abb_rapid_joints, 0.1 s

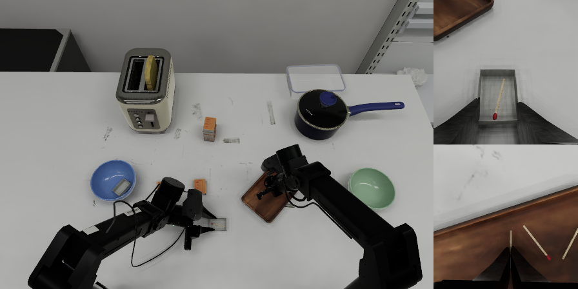R joints 22 101 67 -37 -4 -6, 353 -158 18, 33 19 -92, 49 -87 -1, 0. L joints -31 91 40 -3 44 48, 230 35 14, -2 -81 -59, -100 2 1, 33. Camera -14 23 902, 50 0 -87, 0 -100 1
T_ROB_R: MoveAbsJ [22.0,100.6,67.1,-36.9,-4.1,-6.4], vmax, fine, tool0;
T_ROB_R: g_MoveTo 0.4;
T_ROB_L: MoveAbsJ [-31.2,91.4,40.2,-2.5,43.6,47.8], vmax, fine, tool0;
T_ROB_L: g_MoveTo 33.2;

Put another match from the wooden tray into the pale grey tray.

T_ROB_R: MoveAbsJ [22.7,100.0,68.0,-39.1,-3.7,-7.2], vmax, fine, tool0;
T_ROB_R: g_MoveTo 0.0;
T_ROB_L: g_MoveTo 32.0;
